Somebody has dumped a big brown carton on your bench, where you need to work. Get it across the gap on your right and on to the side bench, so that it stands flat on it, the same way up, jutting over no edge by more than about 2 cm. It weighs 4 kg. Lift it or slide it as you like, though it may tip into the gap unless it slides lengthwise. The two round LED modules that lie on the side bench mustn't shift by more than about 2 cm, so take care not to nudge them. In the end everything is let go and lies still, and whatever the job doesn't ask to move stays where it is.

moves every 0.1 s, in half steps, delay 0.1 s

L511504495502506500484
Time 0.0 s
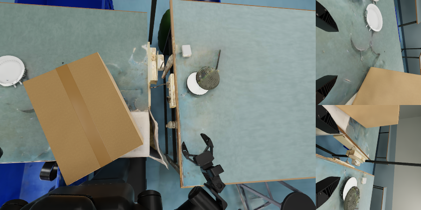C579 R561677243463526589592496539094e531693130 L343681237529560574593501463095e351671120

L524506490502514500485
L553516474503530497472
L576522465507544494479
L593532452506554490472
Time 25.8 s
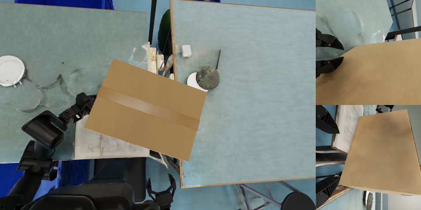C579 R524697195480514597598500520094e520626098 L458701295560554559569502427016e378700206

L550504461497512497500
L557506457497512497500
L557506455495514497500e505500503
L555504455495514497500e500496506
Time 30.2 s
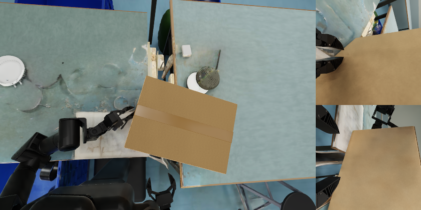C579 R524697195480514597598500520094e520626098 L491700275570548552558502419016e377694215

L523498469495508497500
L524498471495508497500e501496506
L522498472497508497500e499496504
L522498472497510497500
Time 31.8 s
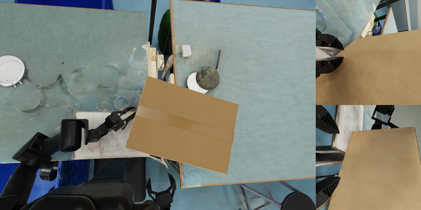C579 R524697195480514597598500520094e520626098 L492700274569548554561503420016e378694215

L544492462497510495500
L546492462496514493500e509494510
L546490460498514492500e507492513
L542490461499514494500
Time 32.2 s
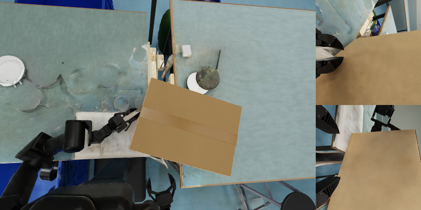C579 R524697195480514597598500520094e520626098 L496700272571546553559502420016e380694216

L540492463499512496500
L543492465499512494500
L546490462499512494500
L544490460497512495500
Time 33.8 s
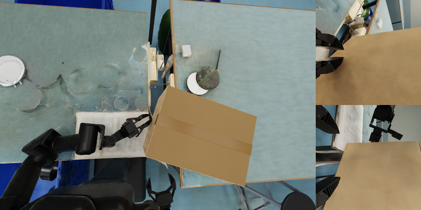C579 R524697195480514597598500520094e520626098 L513697264577541549553502415018e387691221

L562490450496512493500e533494510
L558488451496512493500
L593484427495516489500e554496511
L567492440496512493500e534490514
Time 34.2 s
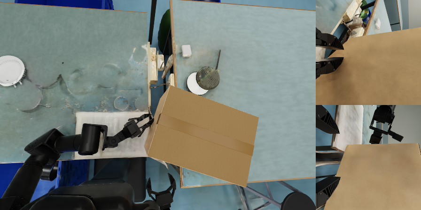C579 R524697195480514597598500520094e520626098 L517696263578539549553502415017e390691221

L539492459499510496500
L549492459501508496500e528490512
L538496464499508496500e516486516
L543496458497510497500e519484518
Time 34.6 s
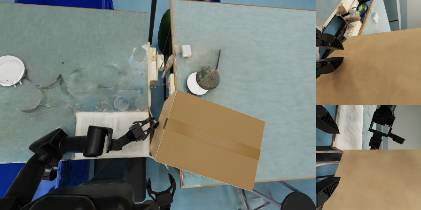C579 R524697195480514597598500520094e520626098 L522695260579538548552502414018e393691222

L539496459497510497500
L542494452497512497500e521490511
L548492445497512497500e524488513
L552494444497514497500e530490511
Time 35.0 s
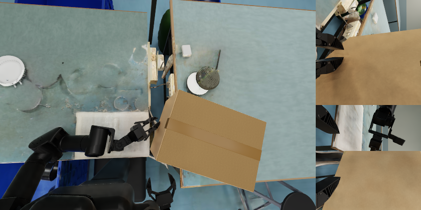C579 R524697195480514597598500520094e520626098 L524695260578537550553502415018e394689224

L546494451497512497500
L535490460499510494500e515490509
L530490462497510495500e509488512
L519492470497508497500
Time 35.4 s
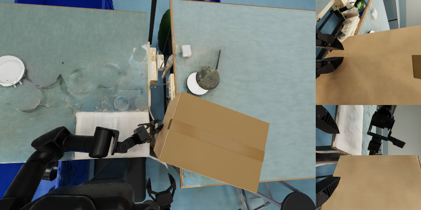C579 R524697195480514597598500520094e520626098 L528695256580537548551501414017e397688225

L519492477499506496500
L520492474499506496500
L520492474499506496500
L520492474498506499500e509488510
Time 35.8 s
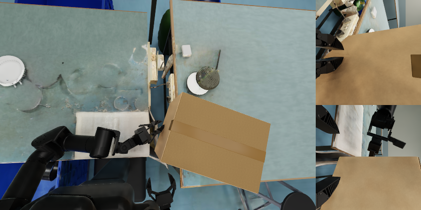C579 R524697195480514597598500520094e520626098 L529695256580536547550501414017e397687226

L520494472498506499500e509486512
L520492474499508496500
L518494475499506496500
L518494475498506499500
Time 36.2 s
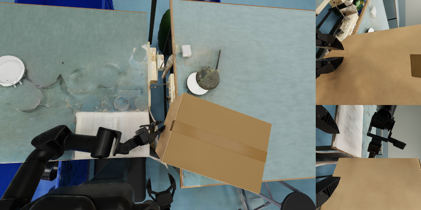C579 R524697195480514597598500520094e520626098 L531695255580536547550501414017e398685227

L518494475498506499500
L518494475497506497500e507488511
L518494475497506497500e507486511
L516494475500506498500
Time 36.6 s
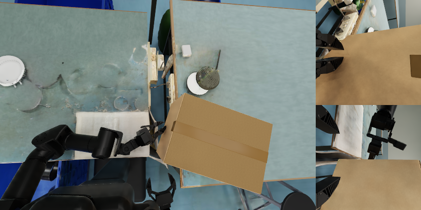C579 R524697195480514597598500520094e520626098 L532694254581536547550501414017e398685228

L513494478500506498500
L513494478498506499500
L513494478498506499500
L513494478498506499500
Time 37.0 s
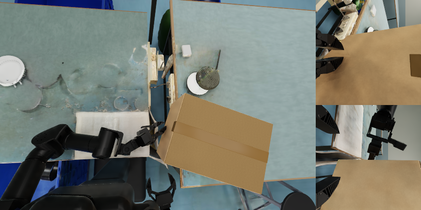C579 R524697195480514597598500520094e520626098 L532694254580536547550501414017e399684229

L513494478498506499500
L513494478498506499500
L513494478500506498500
L513494478499506496500
L513494478497506497500
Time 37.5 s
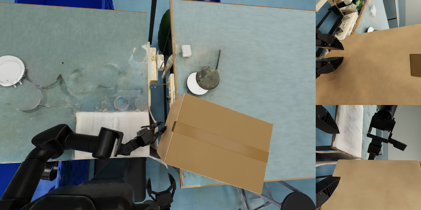C579 R524697195480514597598500520094e520626098 L532694254580536547550502414017e399684229

L513494478498506499500
L513494478498506499500
L513494478498506499500
L513494478497506497500
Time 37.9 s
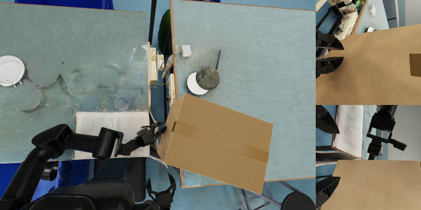C579 R524697195480514597598500520094e520626098 L532694254580536547550502414017e399683229

L513494478497506497500
R495502503500502500460 L507492480498506499500
R490504509500504500460 L500490484498506499500
R476508520502512500460 L481484490496504501540
R466512529502516500460e483518496 L463480501497502503540
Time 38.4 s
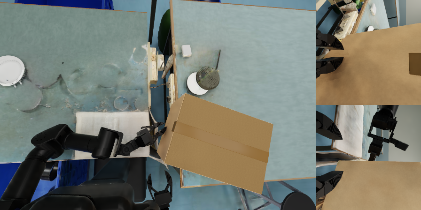C579 R522698196482515597598500518066e518627098 L531694253581537545549500413022e397683229

R456514548502522501461e489526499 L439474519499498504540
R445516561502522501471 L421472532497494505540
R464508577503520503484 L418468533497494505538
R484502584503514503495e504554501 L419468533500496506526
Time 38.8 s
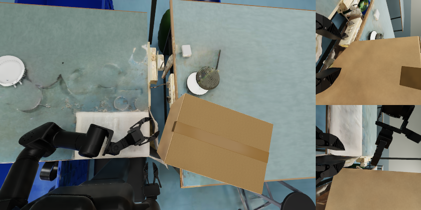C579 R513703208499515599600500501020e513635097 L517689256579542545550499413081e387680231

R500494589504508501500e526558504 L419468533500494506513
R506492591504504501500 L418468533498494507500
R509490576 L433472527499496504500
R509490562502502500500e547548513 L445476526501496504500
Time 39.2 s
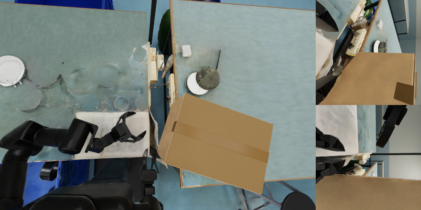C579 R513703223503514599600500497020e516645098 L503684261576546546552499415095e377675232

R508494539e561532514 L464486513
R499492527 L476488512
R499498513 L489494505
R500496506e516508504 L495496503
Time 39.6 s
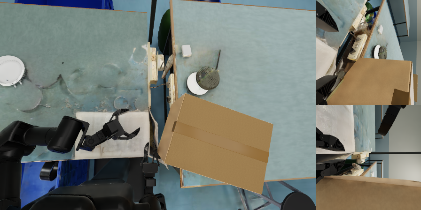C579 R514703230504514599600500496020e523650100 L496682263575548547553500415095e371672232

Re516504504
hold
hold
hold
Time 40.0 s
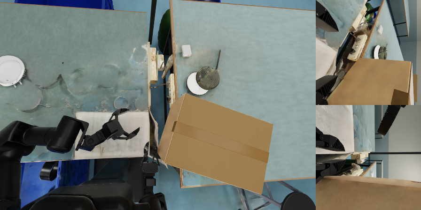C579 R514702231504514599600500496020e525651101 L496682263575548547553500415095e371672232

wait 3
R506498499502502500500
R512496499502504500500
R520496499500504500500e546494511
R527494500500506500500e564490515
R532490498
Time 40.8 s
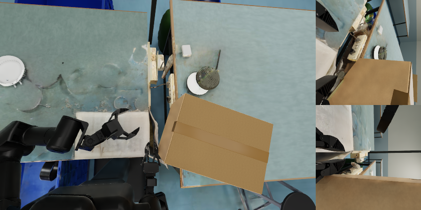C579 R516702231505513599600500495017e529650101 L496682263575547547553500415095e371672232

R538488497500506500500
R538488497e535478508
R536486495e540476511
R535488493501502498500
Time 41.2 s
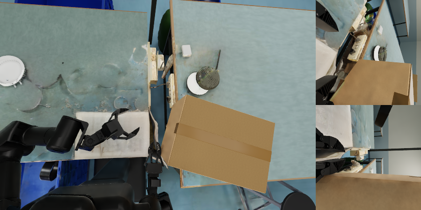C579 R520700230506514599600501494016e537647103 L496682263575547547553500415095e371672232

R537488493501500498500
R536490495
R536490495502500500500
R533492494
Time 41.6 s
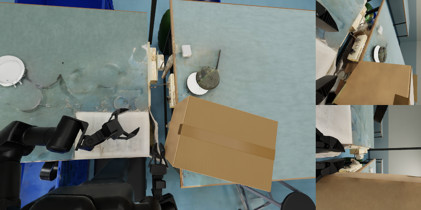C579 R525699229504514599600501496016e541643104 L496682263575547547553500415095e371672232

R535492493501500498500
R535492493
R538492495501500498500
R538492495502500500500
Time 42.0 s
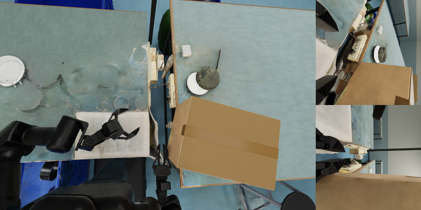C579 R529698227501514599600501499016e544639105 L496682263575547547553500415095e371672232

R537492493501498498500
R537494493
R542492494502502500500
R540492494502502500500
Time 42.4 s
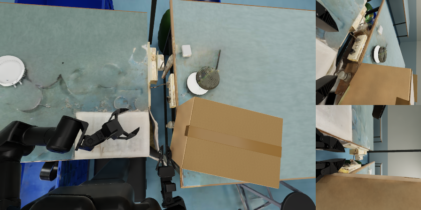C579 R533697226496513599600501504015e547635107 L496682263575547547553500415095e371672232

R540492494500502498500
R542492494500502498500
R542492494501502498500
R542492494501502498500
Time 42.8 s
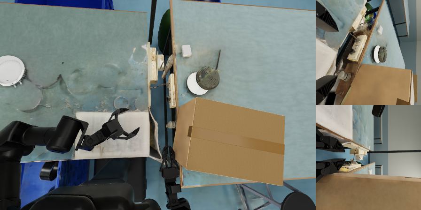C579 R537696225493514599600501507015e549632108 L496682263575547547553500415095e371672232

R544492493502502500500
R544492493502502500500
R544492493501502498500
R544492493501502498500e500488502
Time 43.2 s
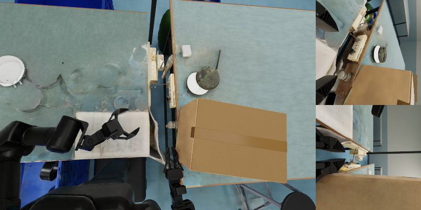C579 R540695223489513599599501511015e551630110 L496682263575547547553500415095e371672232

R544492493501502498500e500488502
R546490495501502498500
R546490495
R536492497
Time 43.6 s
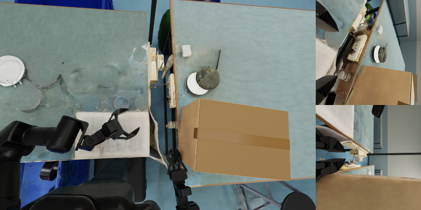C579 R544695222486514598599501514015e552628111 L496681263575547547553500415095e371672232

R534492498502504500500
R536492497
R540492496501504498500
R534492498
